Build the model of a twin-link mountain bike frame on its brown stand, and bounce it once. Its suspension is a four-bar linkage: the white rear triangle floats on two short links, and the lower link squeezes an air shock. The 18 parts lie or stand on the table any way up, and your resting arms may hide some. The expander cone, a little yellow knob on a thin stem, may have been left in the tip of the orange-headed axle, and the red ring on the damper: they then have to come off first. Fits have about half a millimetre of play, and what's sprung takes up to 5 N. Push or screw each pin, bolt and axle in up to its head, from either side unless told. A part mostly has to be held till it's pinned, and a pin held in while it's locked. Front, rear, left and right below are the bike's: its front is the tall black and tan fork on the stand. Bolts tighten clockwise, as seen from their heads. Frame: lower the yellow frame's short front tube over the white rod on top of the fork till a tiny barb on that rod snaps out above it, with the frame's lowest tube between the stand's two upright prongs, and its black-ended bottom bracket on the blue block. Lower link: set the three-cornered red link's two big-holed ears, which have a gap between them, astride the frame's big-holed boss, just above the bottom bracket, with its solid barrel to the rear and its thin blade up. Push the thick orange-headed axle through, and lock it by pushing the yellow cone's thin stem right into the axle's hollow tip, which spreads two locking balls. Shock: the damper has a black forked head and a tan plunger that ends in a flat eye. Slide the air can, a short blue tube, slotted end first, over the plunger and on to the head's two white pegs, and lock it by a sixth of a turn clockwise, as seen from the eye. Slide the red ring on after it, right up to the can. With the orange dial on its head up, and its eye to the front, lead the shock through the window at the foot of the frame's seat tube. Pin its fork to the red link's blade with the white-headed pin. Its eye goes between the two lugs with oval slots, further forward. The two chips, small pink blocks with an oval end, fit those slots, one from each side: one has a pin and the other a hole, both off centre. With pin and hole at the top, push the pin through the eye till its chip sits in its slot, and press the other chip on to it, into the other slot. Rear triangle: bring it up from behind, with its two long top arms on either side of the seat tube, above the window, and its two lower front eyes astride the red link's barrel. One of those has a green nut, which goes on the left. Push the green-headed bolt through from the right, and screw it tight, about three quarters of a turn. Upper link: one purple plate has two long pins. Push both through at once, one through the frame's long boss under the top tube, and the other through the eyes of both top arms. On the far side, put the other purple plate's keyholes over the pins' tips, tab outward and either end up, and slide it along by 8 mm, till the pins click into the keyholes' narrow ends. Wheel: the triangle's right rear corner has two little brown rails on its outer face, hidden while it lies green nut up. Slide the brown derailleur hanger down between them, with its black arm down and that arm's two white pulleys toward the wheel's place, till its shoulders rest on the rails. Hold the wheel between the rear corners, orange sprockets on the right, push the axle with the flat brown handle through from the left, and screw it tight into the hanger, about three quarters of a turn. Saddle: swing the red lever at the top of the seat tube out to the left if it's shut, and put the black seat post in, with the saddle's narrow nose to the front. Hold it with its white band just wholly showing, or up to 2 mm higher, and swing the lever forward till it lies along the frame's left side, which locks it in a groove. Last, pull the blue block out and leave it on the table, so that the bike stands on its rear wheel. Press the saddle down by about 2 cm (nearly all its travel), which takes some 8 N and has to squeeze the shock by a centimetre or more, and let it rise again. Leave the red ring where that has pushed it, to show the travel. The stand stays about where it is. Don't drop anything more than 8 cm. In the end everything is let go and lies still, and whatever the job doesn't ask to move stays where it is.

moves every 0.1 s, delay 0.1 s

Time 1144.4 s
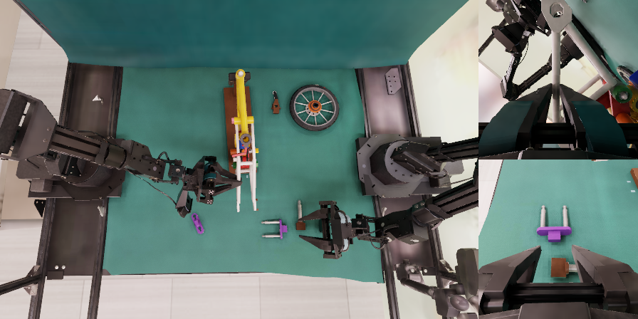C577 R546683237418558499498500600038 L503658267598518488495571570007

R499499498
hold
hold
hold
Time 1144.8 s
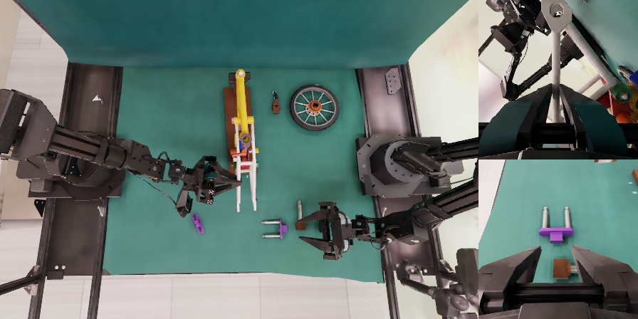C577 R546683236418557498498500600038 L503658267598518488495571570007

hold
R496505500
R492510500
R489515501
R487516503
R490511505
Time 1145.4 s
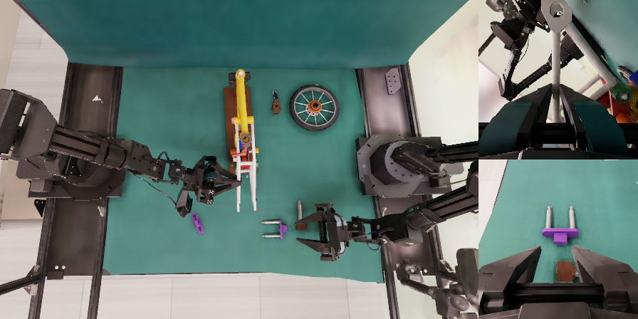C577 R543686235418557497496500600038 L503658267598518488495571570007

R490508505
R490507504
R490507504
R491507505
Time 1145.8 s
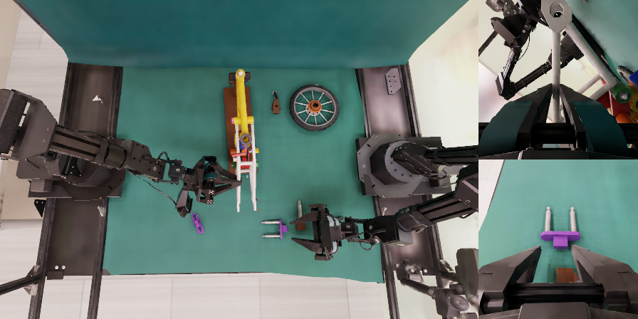C577 R540688235418557497496500600038 L503658267598518488495571570007

R492507505
R492506505
R493505504
R493505504
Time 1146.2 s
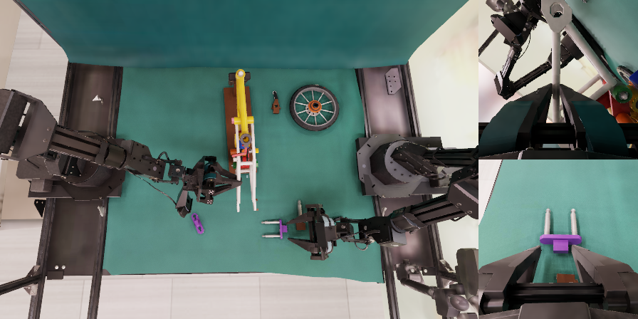C577 R538690235418557497496499600038 L503658267598518488495571570007

R495504505
R496504506
R497503505
R498502505
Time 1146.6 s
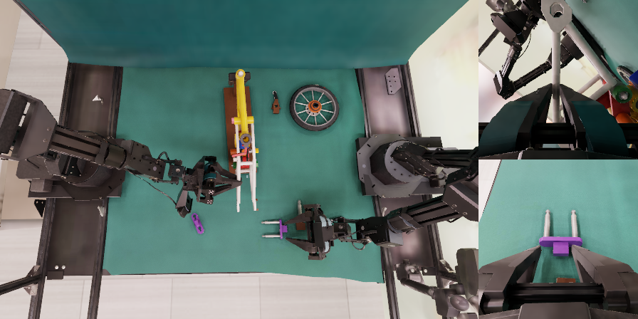C577 R537691235418557497496499600038 L503658267598518488495571570007

R497501505
R497501505
R499502504
R499501502
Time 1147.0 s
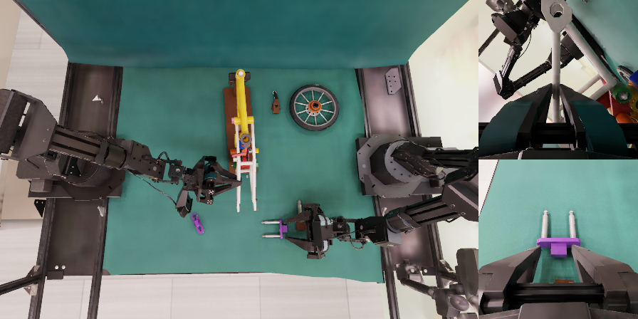C577 R537691236418557498497500600038 L503658267598518488495571570007

hold
hold
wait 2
R500500500500500499462
R500500501500500499462
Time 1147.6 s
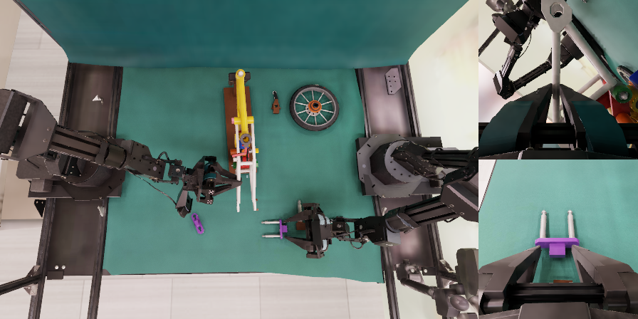C577 R537691236418558498498500600031 L503658267598518488495571570007

R500499500500500500476
R500499500500500500482
R500499500500500500482
R500499500500500500482
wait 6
R500489500
R500479500
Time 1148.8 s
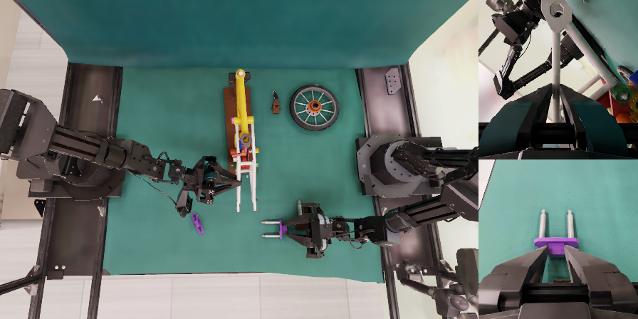C577 R537691236418558498498500600019 L503658267598518488495571570007

R496466502502498501490
R493459504504495503490
R487457507508492506490
R483459509511490508490
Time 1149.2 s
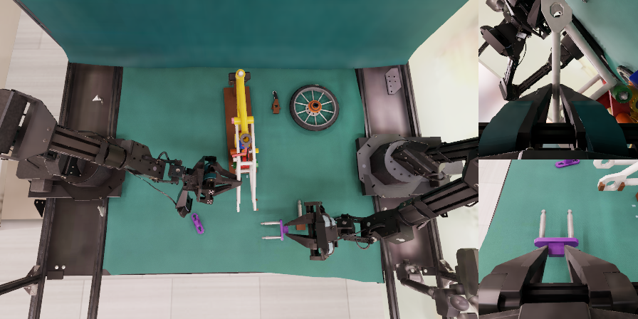C577 R535678236417555496492495600019 L503658267598518488495571570007

R483461511513490509490
R483461513514490509490
R485461513515490510490
R486461514515491510490
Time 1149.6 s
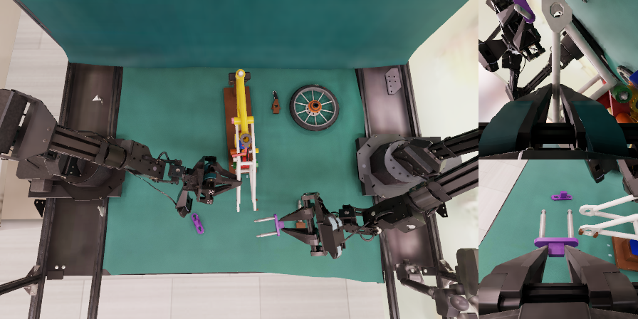C577 R529664241412546494482476595019 L503658267598518488495571570007

R488462515515492510490
R489463515516493510490
R491463516516494510490
R492464516516494510490
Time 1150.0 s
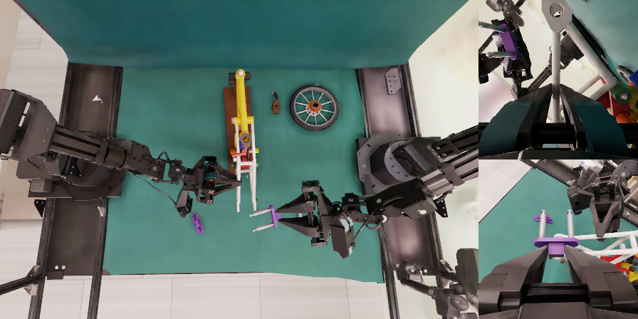C577 R525648248406535494477452585019 L503658267598518488495571570007

R493464517516495510490
R495465517517496510490
R497466517517497510490
R498467517517497509490
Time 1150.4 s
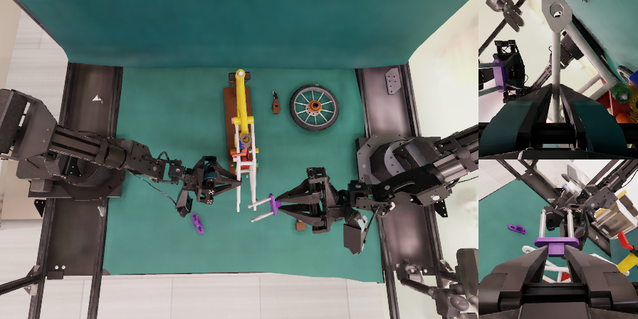C577 R523637254403524495480434573019 L503658267598518488495571570007

R499469517518498509490
R500470518518498508490
R501470518518499508490
R502471518518500508490
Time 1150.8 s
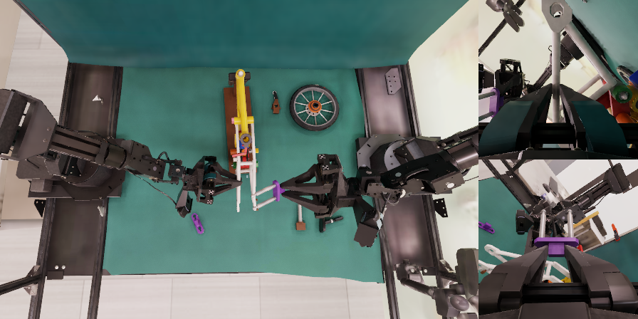C577 R524624261401513497487417555019 L503658267598518488495571570007

R502474522516504509490
R501477525514507509490
R500483530511512509490
R500489533508516509490
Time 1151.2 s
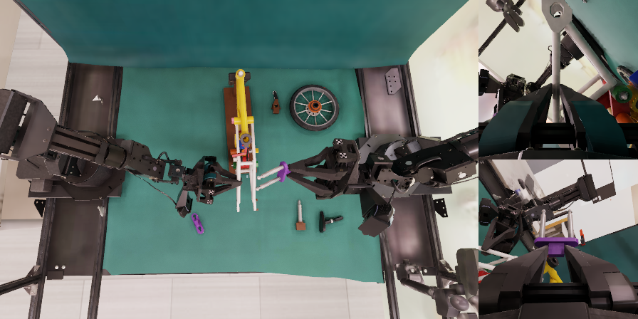C577 R525614269400501504501407537019 L503658267598518488495571570007

R501492534506517510490
R503493534505517510490
R505495534505518509490
R507495532506518509490
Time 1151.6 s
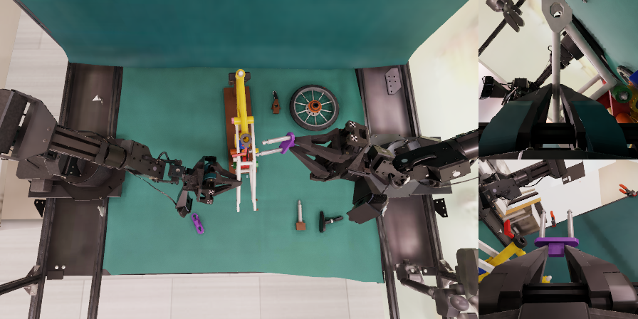C577 R527608281404486524521406528019 L503658267598518488495571570007

R510495530506517509490
R512494529507517509490
R515494528507518508490
R516495527507518508490
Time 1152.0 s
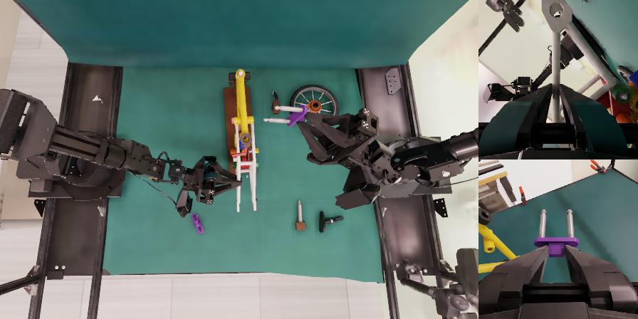C577 R531604293414472543537408515019 L503658267598518488495571570007

R519495525507517508490
R520495523508517508490
R515504518509514502490
R509514514510511497490
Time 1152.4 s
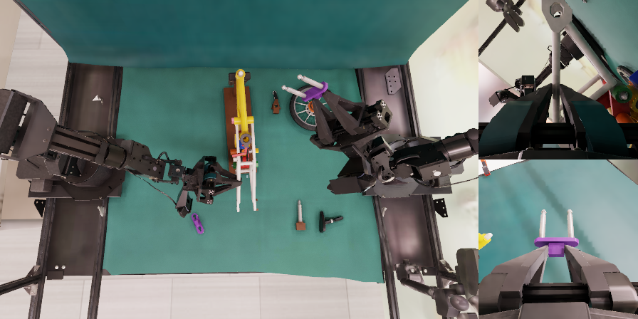C577 R539600302429459557548413498019 L503658267598518488495571570007

R497529506508503488490
R488539500506497483490
R483546496504494479490
R484549496503493478490
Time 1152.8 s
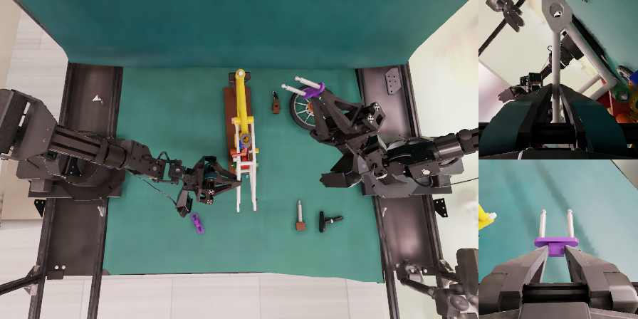C577 R538610304425464556535407488019 L503658267598518488495571570007

R489535497501495485490
R492535497501495485490
R493539496502495484490
R494534497501495486490
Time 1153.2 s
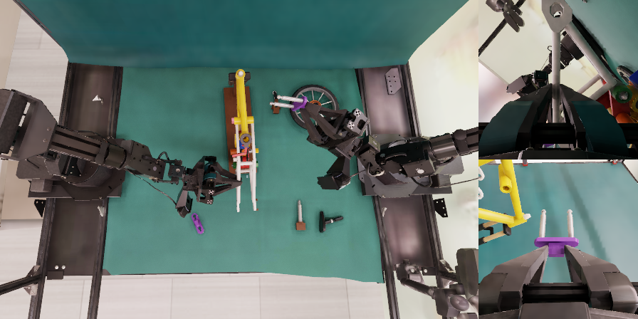C577 R536620304418476551521403487019 L503658267598518488495571570007

R495532498501496487490
R495530497500496488490
R496529497500497488490
R496525498500497490490
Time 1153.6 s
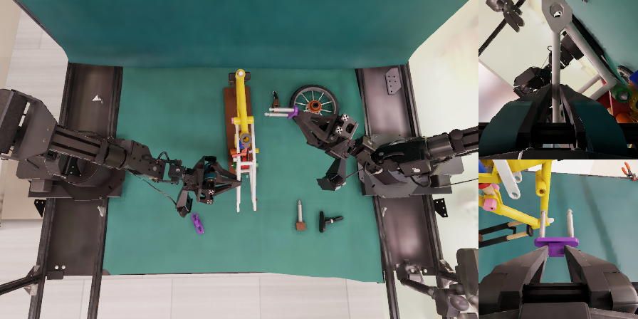C577 R534628303413487547508401487019 L503658267598518488495571570007

R498518499500498493490
R495514500500499495490
R493512499500499496490
R491511498500499496490
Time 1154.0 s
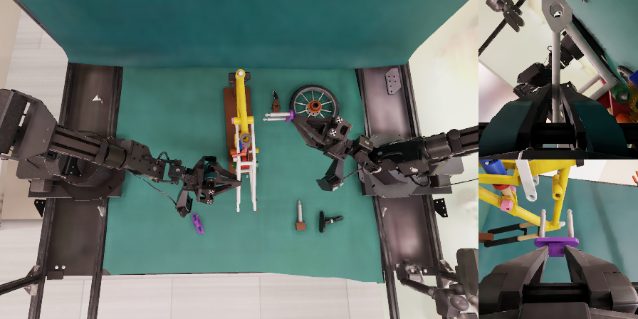C577 R533633303411492545501401486019 L503658267598518488495571570007

R490509498
R489508498
R489508499499499497490
R492505499
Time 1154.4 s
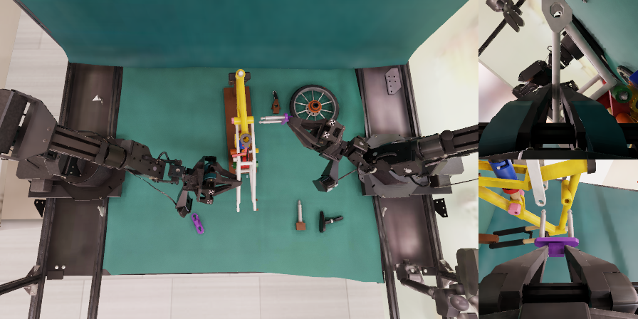C577 R531635303411495545498401485019 L503658267598518488495571570007

R494504500
R496504499
R496504499
R497504499
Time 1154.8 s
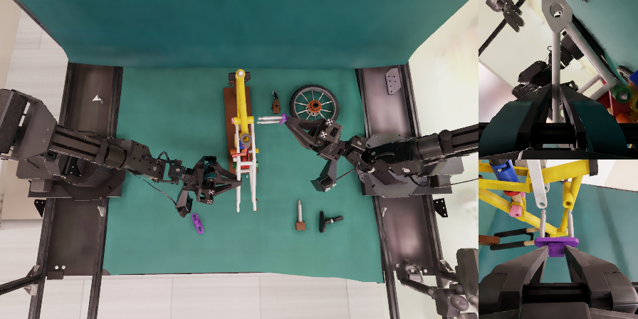C577 R530636303411496544497401486019 L503658267598518488495571570007

R497503499
R498502499
R498502499
hold
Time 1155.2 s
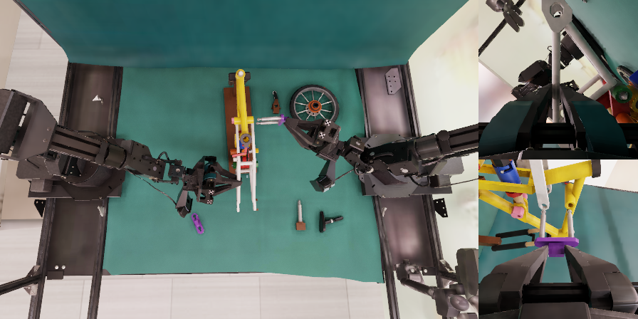C577 R529636302410497544497401486019 L503658267598518488495571570007

hold
hold
hold
R500499500500500503490 L500500499
R499500500499500505490 L499501499501501499494
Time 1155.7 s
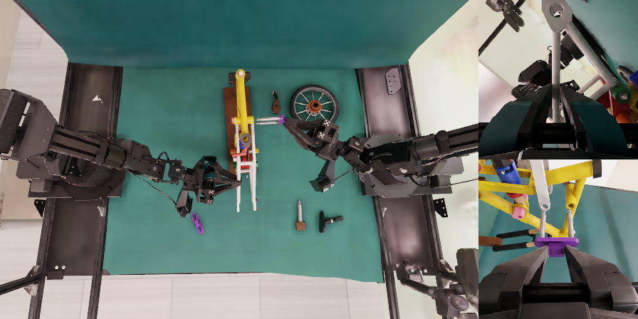C577 R529636302410497544497401487019 L503658267598518488495571570007

R499500500499500504490
R499501500 L499501499501500498494
R499501500 L499502500
R498500500 L499501499
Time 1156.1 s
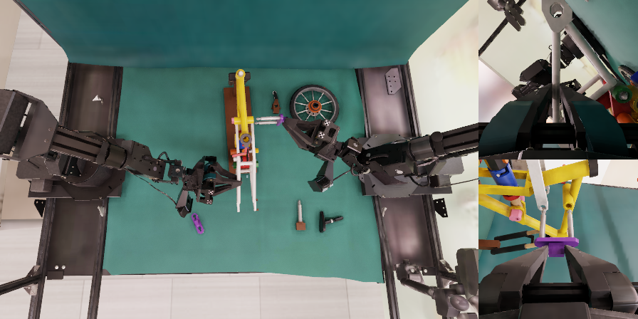C577 R529636302411493545501401488019 L503658268598516488496571570007

R498500500 L499501499
R498500500
hold
hold
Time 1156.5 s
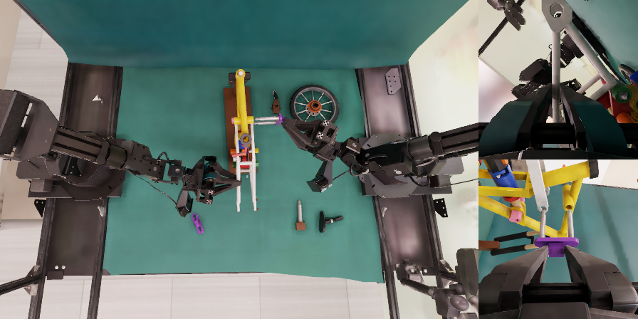C577 R528636302411493544501401488019 L503658268598516489497571571007

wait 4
R499500500
R499501500500500499490
R498501500
R498501500
R498501500
